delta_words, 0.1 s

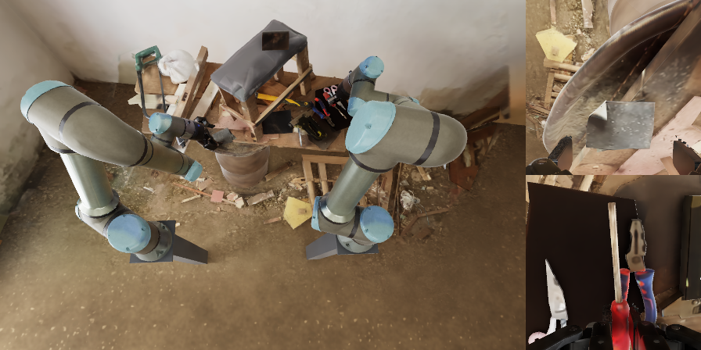R 322 996 735, -18 95 24, -86 -3 -51, 17. L -190 1051 595, 54 79 30, -39 -9 92, 88. Camera 1092, 1 93 36, 100 -1 0

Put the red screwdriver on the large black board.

R right 29 down 25 away 21 cw 4 tipleft 1 close 17 L right 0 tipaway 0
